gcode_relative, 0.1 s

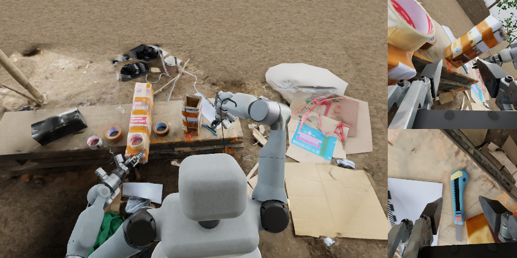R 616 -138 65, 13 12 -98, -68 73 0, 53. L 412 296 188, 80 -56 -21, -21 -60 77, 48. Camera -139 46 1186, 56 -3 -83, -8 -100 -2

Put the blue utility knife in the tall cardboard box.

T1 G91 G1 X0.0 Y0.0 Z0.0 A0.0 B0.0 C0.0 S52.6
